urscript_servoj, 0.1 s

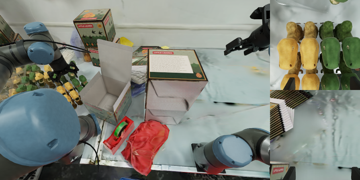R joints -72 -55 -112 -78 84 14, 376 -435 420, 46 2 -89, 4 -100 0, 87. L joints -59 -67 -123 -81 91 -14, 339 431 228, 0 0 -100, 69 -72 0, 88. Camera -118 0 756, 61 4 -79, 6 -100 -1
servoj([-1.2543, -0.9583, -1.9526, -1.3618, 1.4611, 0.2481]) # right
rq_move(2) # right
servoj([-1.0370, -1.1759, -2.1545, -1.4116, 1.5809, -0.2371]) # left
rq_move(0) # left

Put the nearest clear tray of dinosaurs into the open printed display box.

servoj([-1.0380, -1.1944, -2.1689, -1.3808, 1.5811, -0.2379]) # left
